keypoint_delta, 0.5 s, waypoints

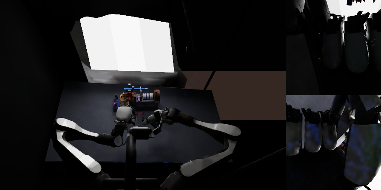R 24 999 473, -98 22 0, -19 -85 -50, 11, tips 30 91 67, 32 54 72, 19 75 5, 35 73 -7, 50 72 -24. L -37 993 528, 82 42 38, -18 -44 88, 9, tips 38 -95 64, 37 -59 67, 19 -76 8, 34 -73 -5, 46 -74 -24. Camera 1137, 1 82 57, 100 -2 0

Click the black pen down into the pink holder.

R500497500499491496503511507t500500500r500500500 L503504497501502494498494510t500499500i500501500m500500500
